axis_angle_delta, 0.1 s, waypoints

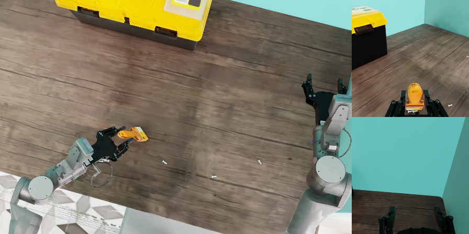R 576 -238 255, 95 12 -27, 12 -99 0, 70. L 323 229 144, 74 -61 -28, -64 -77 -1, 31. Camera 167 43 1325, 20 5 -98, 26 -97 0

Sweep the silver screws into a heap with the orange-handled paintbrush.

left position: -4.1 3.2 0.1; rotation: -0.02 0.07 -1.00 1.5; gripper: 0.0
